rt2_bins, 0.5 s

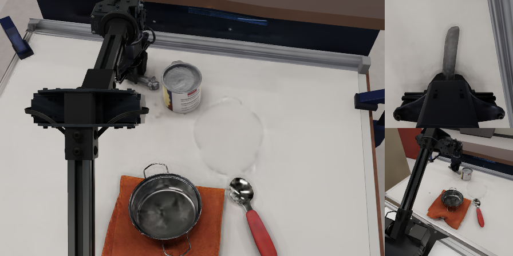R 473 71 13, 5 6 -100, 95 -30 3, 17. Camera -21 -105 596, 56 9 -83, 15 -99 0

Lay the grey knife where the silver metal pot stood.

0 132 122 162 130 118 127 255
